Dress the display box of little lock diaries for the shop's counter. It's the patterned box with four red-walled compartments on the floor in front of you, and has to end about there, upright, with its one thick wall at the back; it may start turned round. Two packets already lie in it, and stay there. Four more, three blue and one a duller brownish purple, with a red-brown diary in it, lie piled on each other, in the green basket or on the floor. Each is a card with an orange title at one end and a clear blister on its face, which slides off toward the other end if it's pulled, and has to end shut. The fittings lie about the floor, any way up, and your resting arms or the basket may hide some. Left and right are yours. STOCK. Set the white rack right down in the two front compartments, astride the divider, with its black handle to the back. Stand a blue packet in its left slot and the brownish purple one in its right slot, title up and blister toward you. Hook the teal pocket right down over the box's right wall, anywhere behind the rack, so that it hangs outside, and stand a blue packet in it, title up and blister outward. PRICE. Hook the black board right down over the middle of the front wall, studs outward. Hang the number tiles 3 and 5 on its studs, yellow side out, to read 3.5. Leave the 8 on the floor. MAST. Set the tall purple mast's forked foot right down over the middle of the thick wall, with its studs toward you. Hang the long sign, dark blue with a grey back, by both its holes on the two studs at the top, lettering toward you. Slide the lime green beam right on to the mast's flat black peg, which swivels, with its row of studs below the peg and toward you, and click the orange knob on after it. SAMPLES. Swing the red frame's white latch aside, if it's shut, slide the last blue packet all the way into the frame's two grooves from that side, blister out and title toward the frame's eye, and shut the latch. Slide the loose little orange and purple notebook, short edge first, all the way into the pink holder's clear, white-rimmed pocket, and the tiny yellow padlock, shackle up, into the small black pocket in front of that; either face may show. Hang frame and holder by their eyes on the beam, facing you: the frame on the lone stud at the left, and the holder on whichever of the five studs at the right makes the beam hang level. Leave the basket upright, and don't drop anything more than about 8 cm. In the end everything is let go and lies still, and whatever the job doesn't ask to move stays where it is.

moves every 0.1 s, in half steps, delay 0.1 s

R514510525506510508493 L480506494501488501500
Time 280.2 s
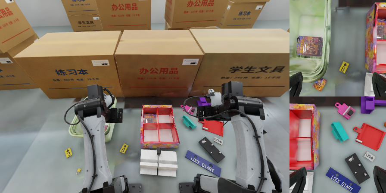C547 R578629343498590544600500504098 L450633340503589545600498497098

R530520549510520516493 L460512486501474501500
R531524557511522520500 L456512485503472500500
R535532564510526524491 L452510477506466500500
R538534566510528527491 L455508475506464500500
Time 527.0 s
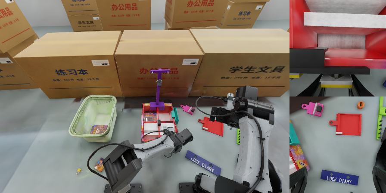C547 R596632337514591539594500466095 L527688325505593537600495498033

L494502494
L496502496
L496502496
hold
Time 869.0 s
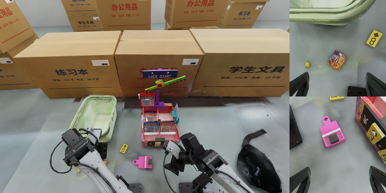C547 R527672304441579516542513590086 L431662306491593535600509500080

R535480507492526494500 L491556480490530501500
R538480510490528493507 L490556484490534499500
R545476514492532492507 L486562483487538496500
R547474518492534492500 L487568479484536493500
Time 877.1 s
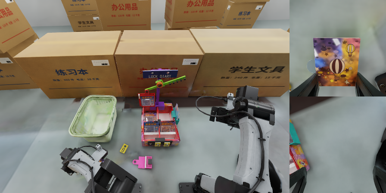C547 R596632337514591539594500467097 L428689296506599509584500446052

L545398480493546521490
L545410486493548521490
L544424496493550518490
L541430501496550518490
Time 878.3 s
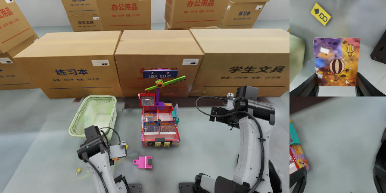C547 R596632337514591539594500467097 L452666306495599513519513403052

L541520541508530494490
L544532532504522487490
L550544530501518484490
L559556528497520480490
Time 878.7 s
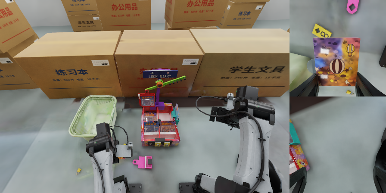C547 R596632337514591539594500467097 L460672310501599512503512401052

L544538524500512486490
L541538518499508484490
L542546511496506484490
L551560503491508483490
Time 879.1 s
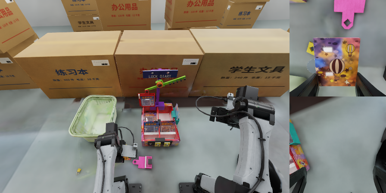C547 R596632337514591539594500467097 L467681311508600505495505400052

L541546504493504484490
L535536507496502487490
L531530508499500487490
L531532503497500489490
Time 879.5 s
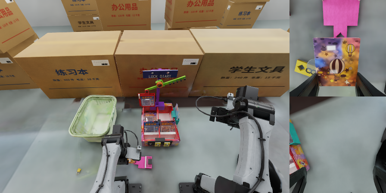C547 R596632337514591539594500467097 L473690310512599497492498400052

L528530500497500489490
L525522503499500490490
L520514506500500492490
L520510506501498493490
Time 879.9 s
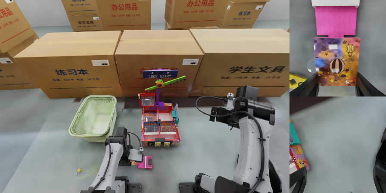C547 R596632337514591539594500467097 L475695308515599493491494401052

L518508504501498493490
L520510503501498493490
L518512501501498493490
L520512500501500493490
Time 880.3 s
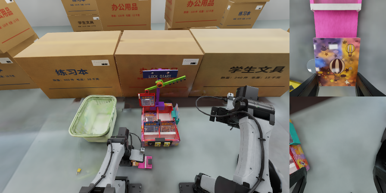C547 R596632337514591539594500467097 L477697308515599493491494401052

L517506503
L513502504
L510498504
L508498503
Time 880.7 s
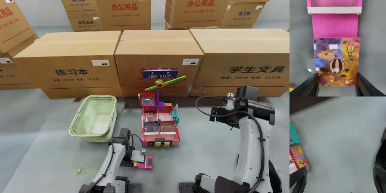C547 R596632337514591539594500467097 L478698308515599493491494401052

L510498501
L510498501
L507498501
L506498500
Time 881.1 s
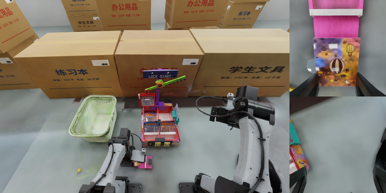C547 R596632337514591539594500467097 L479698309517598493491495401052

hold
hold
hold
hold
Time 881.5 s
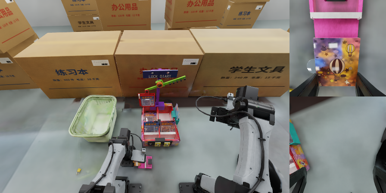C547 R596632337514591539594500467097 L479698308518598493491495401052

hold
L508506503
L516512504
L518516504
L514516506
L508512506
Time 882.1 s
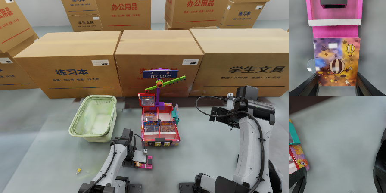C547 R596632337514591539594500467097 L482700308518598493489495401052

L508512506
L510514501
L510516499
L508516497
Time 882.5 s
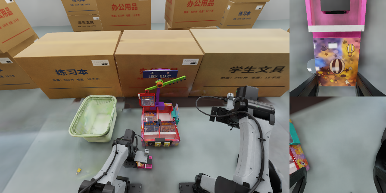C547 R596632337514591539594500467097 L484702308518598493490495401052

L504510501
L501506504
L500504506
L500504503
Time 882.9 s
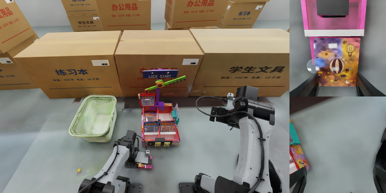C547 R596632337514591539594500467097 L484703308518598494491496401052

hold
hold
hold
hold
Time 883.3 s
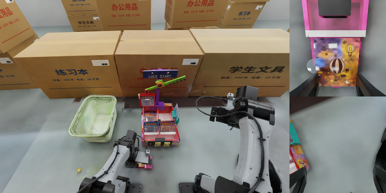C547 R596632337514591539594500467097 L484703308518598494491495401052

hold
hold
hold
L497500500499500501514
L497500497499500501510
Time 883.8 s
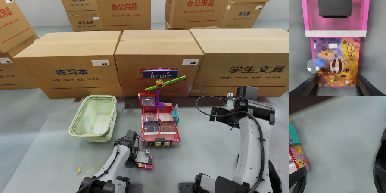C547 R596632337514591539594500467097 L484703308518598493491495401054

L484500499499500501506
L472500500
L463502500
L459502499
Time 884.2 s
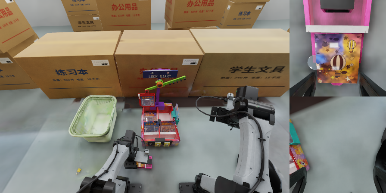C547 R596632337514591539594500467097 L482703309518598494494495400061

L473502496499506501500
L484502493499508501500
L493500493499508501475
L494500494499504501475
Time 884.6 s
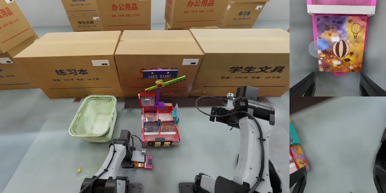C547 R596632337514591539594500467097 L479703309518598494492496400049

L503500494499504501487
L510500493
L516502493
L520502494
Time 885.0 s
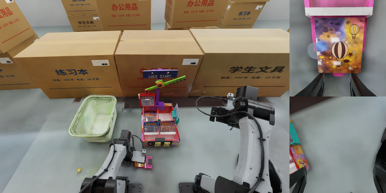C547 R596632337514591539594500467097 L480703309518598494490496401037

L518502496
L517500500
L518500501
L518500501
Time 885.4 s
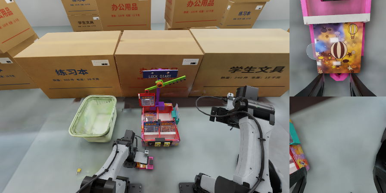C547 R596632337514591539594500467097 L484704308518598493489495401037

L518500501
L518502501
L510502493496494501500
L501502484492494503500
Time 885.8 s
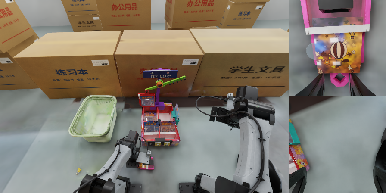C547 R596632337514591539594500467097 L487704308518598492489494401037

L490486484492494503500
L482470484492496503500
L487448499499496501500
L494430517507498499500
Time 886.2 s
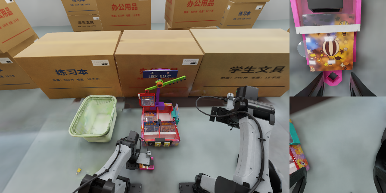C547 R596632337514591539594500467097 L485702305517598488492489401037

L500438520510502499500
L499456510507502499500
L496476501
L496482501
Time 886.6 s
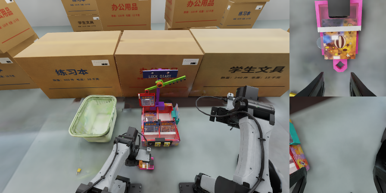C547 R596632337514591539594500467097 L486695307518598492491493401037

L497484506
L499484510
L499486510
L500486511
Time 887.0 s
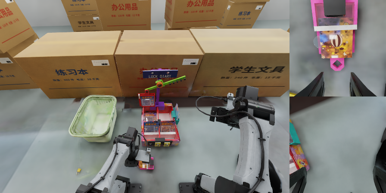C547 R596632337514591539594500467097 L485694307518598491491492401037

L500488508
L500492506
hold
hold
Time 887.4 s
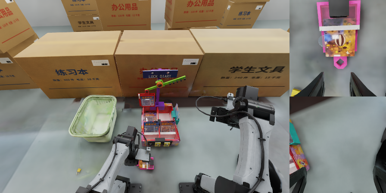C547 R596632337514591539594500467097 L485693308518598493491495401037

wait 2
L506498500497484503505
L510496501493470507505
L513494501492456508512
L516496501490448510509
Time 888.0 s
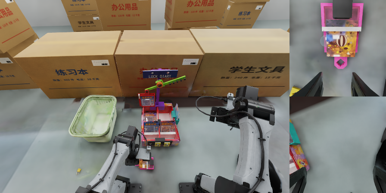C547 R596632337514591539594500467097 L486692309517598493499494400045

L511498500489442511514
L510500499489440511510
L508498500492440511515
L510498499493440513510
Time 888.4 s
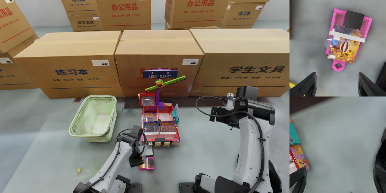C547 R596632337514591539594500467097 L488691309515599493524490404064

L508500497496438513515
L507500499497438514510
L506502500499438513516
L506500500501438513511
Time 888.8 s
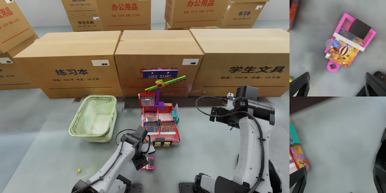C547 R596632337514591539594500467097 L489690307512599495549490413083

L506502503506438511515
L507502501509438511509
L507502504510438510505
L508502506514436508500
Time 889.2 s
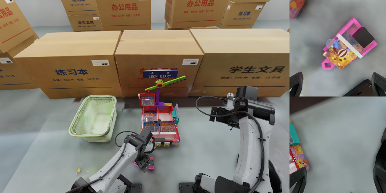C547 R596632337514591539594500467097 L490690306508600498570493429097

L510504507517436506500
L511504508520436503500
L511508508520438500500
L511512508521438499500
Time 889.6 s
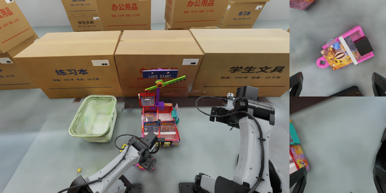C547 R596632337514591539594500467097 L491689305506600506586498449097

L511518508521438496500
L513518510521438493500
L516518510520438491500
L517520508517438489500
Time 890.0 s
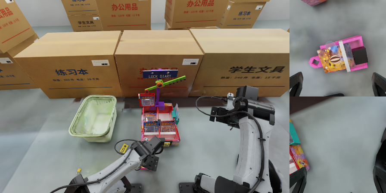C547 R596632337514591539594500467097 L494691303506599515596498473097

L510516510514454491500
L501520510511468497500
L497522508508480500500
L496528507508488503500
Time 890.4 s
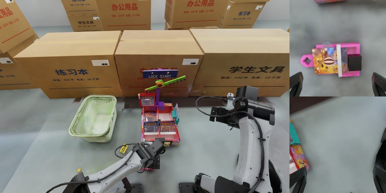C547 R596632337514591539594500467097 L495692303507598519599495490097

L494530506507490504500
L494530506507492504500
L494528506506494506500
L494522506506496506500
